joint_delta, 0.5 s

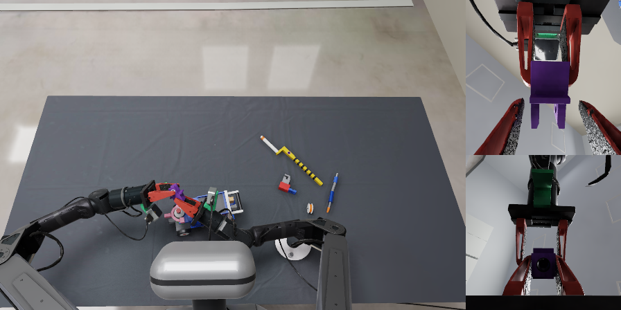R joints 4 157 -56 -147 -40 150, 375 109 288, 48 82 31, -67 12 73, 28. L joints -18 126 -70 -110 38 -99, 405 126 308, 8 -98 20, 66 -9 -75, 52. Camera 65 -30 1208, 45 -3 -89, -3 -100 2

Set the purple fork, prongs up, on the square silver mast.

R500501500499499498472 L499505502494500509458
